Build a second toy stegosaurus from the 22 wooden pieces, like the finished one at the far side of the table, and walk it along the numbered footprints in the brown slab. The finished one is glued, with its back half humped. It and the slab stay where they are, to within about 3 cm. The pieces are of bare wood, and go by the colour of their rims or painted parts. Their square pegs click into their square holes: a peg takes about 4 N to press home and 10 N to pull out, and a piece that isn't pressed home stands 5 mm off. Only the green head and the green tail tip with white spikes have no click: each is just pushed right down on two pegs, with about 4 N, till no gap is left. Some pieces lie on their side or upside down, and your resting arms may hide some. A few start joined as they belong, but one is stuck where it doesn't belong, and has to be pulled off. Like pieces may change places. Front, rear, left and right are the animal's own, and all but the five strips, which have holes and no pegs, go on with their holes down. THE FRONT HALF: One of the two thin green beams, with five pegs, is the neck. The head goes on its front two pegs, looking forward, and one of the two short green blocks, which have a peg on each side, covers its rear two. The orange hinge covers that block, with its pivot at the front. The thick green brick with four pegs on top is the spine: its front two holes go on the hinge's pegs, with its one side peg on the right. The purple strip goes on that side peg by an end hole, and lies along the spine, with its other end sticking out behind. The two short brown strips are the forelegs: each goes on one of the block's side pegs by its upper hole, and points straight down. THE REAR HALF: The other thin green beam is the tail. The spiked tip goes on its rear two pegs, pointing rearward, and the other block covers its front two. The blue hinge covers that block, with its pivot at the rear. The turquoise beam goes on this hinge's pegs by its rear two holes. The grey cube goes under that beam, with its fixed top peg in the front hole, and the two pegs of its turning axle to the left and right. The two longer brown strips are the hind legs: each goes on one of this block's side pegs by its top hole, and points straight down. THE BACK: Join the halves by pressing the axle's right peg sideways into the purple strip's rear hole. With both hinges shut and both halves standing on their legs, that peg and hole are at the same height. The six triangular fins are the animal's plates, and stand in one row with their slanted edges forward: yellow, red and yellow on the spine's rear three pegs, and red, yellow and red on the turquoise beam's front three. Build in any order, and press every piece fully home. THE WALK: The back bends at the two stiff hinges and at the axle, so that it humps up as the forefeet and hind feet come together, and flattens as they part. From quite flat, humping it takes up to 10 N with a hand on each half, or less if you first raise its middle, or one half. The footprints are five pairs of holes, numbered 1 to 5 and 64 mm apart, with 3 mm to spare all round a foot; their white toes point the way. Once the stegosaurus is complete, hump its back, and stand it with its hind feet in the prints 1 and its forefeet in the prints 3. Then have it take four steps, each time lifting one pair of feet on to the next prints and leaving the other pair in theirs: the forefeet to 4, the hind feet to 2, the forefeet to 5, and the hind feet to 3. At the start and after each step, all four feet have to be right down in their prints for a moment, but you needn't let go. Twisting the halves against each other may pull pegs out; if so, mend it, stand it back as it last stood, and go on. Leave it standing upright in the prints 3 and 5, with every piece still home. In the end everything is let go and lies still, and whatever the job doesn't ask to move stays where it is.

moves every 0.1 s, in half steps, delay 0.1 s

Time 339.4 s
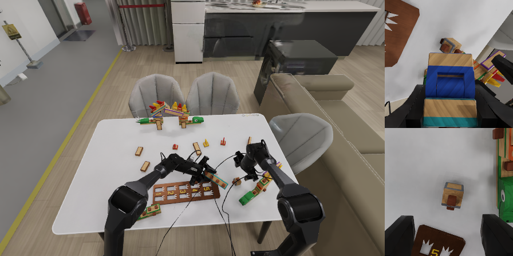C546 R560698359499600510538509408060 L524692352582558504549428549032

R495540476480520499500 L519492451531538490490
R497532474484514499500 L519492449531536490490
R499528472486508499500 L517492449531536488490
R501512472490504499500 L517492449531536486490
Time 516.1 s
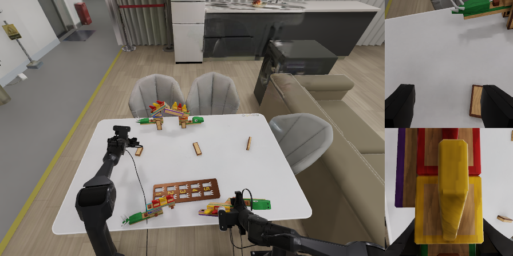C546 R543690317491580560487439578031 L406689405483568571598521504061

R513496525532468466490 L506524502476508495500
R511494525538464464490 L516534503473512489500
R507492524540460462490 L522542499471516485500
R505488524542460462490 L526538499477518485500
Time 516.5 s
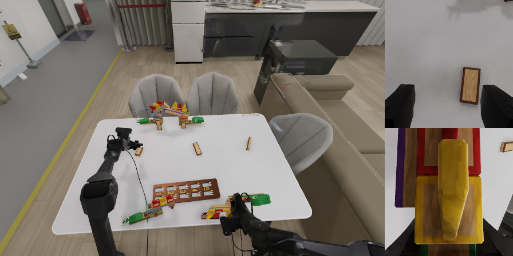C546 R543690318488573567470433567031 L408701405493580559599510498061

R503486524542462464490 L526528501481518489500
R503488524534474470490 L516502503490514496500
R503490524531478472490 L512496503494512500500
R503490522529480473490 L508492504498510502500
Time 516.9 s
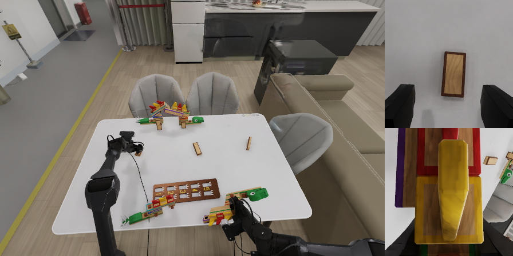C546 R542689318481566573456428554031 L412711405505586551600500491061

R505490520529482473490 L508492504500508502500
R505490520529484475490 L506490504500508504500
R505490520527486475490 L504482504502506504500
R505490522525490477490 L504476506504506506500
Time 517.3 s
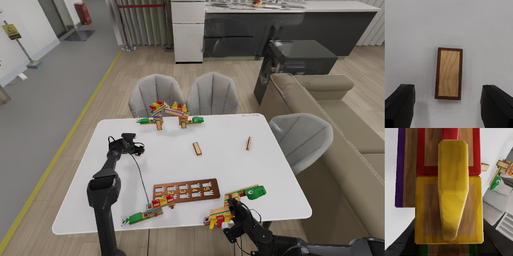C546 R542689318477562575449427545031 L413716406508587548599497489061

R505490522525492479490 L502474506504506506500
R507490520523494481490 L502468508504506508500
R507496520523492479490 L500462508506506508500
R507502520523492479490 L500456506506506508500
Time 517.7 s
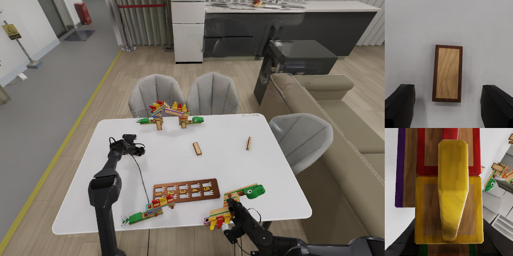C546 R541690318476561576447426542031 L413719406509587548599496489061

R507502520523492479490 L500456504506506508500
R507498520523494479490 L500456504506506508500
R507494520521496479490 L500456502506504508500
R507492520521498479490 L500460502504504506500
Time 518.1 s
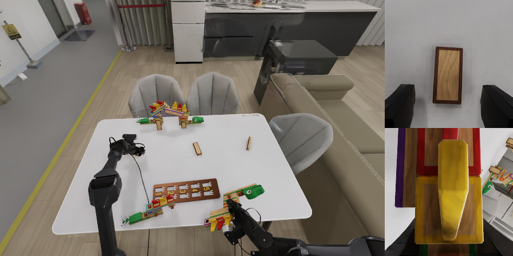C546 R541691318473559576445426539031 L413717406508587549599497488061

R509492522519498479490 L502468500504504506500
R511490523519500481490 L502482498
R511490521519500483490 L502496498
R511488519517500487490 L502504498
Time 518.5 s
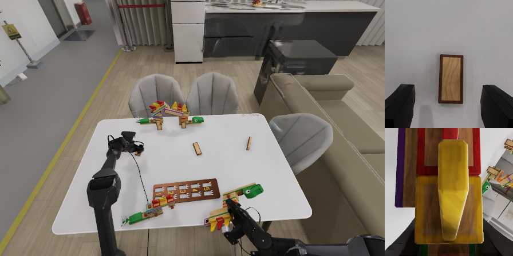C546 R541691319475557578442427535031 L412712407506586551599500487061

R507490512512500493490 L504506498
R504492508506500496490 L504506498
R502496504 L502506498
L502506498
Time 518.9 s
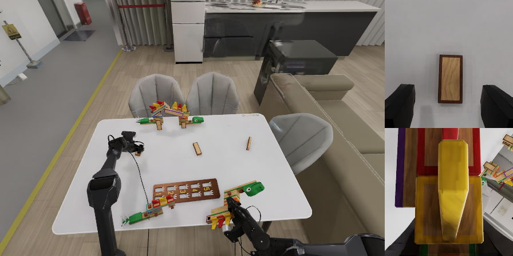C546 R542690321477555580439427532031 L413712407506586550599500487061

L500506498
L500504498
hold
hold
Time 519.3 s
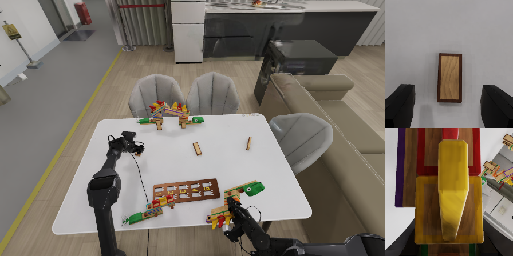C546 R542690321477555580439427532031 L413713407507586550599500487061

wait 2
L502514502
L504528504
L505536512
L503538516
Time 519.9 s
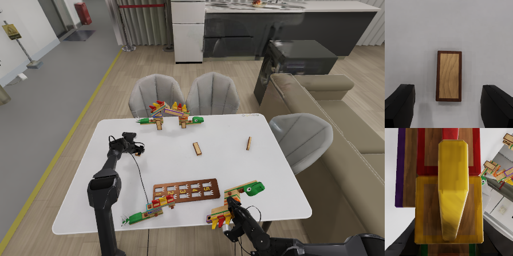C546 R542690321477555581439427532031 L413716406506587549599500487061

L503532518
L501518520
L501508522
L499500520
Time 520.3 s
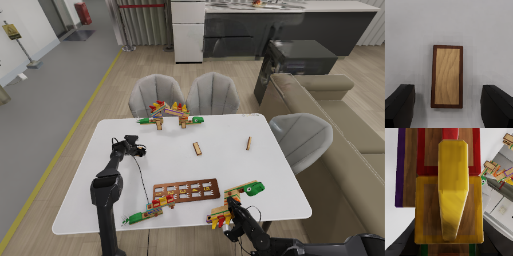C546 R542690321477555581439427532031 L414722407507588547599500487061

L499500518
L499502518
L501504520
L501502518
